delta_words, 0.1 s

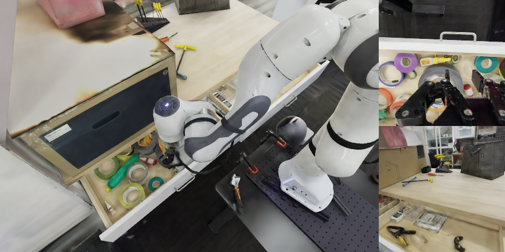R -48 761 331, 4 100 0, -74 3 -67, 44. Camera 800, 0 84 54, 100 0 0

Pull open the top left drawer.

R left 34 down 40 near 10 cw 2 tipleft 1 open 1
